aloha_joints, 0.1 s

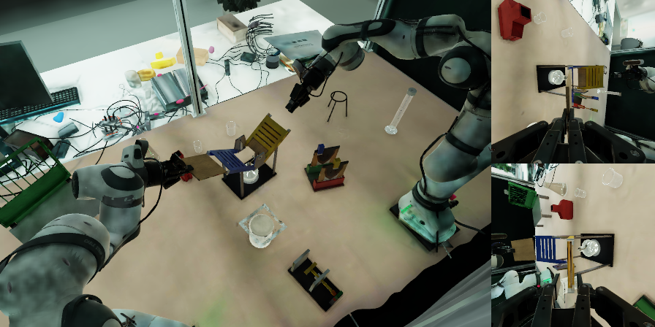R joints -8 12 19 -115 57 112 -31, 531 -230 292, -14 81 -57, 10 -56 -82, 29. L joints -43 -26 24 -151 -64 138 19, 418 256 338, 13 -82 -55, 10 -54 84, 6. Camera -189 381 1154, 52 -29 -80, -49 -87 0
[-0.751, -0.457, 0.426, -2.628, -1.116, 2.412, 0.327, 0.06, -0.135, 0.213, 0.327, -2.006, 0.992, 1.950, -0.534, 0.33]

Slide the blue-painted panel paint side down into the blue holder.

[-0.759, -0.374, 0.474, -2.547, -1.084, 2.298, 0.327, 0.00, -0.135, 0.213, 0.327, -2.006, 0.992, 1.950, -0.534, 0.34]
